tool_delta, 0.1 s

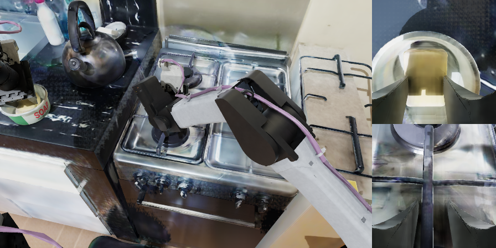R -32 597 580, 21 40 89, 98 -6 -20, 39. L -446 511 508, -19 83 53, 95 1 32, 43. Camera 548, -1 77 64, 100 1 0

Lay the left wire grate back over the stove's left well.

R539499487503499501501 L500500500500500500487
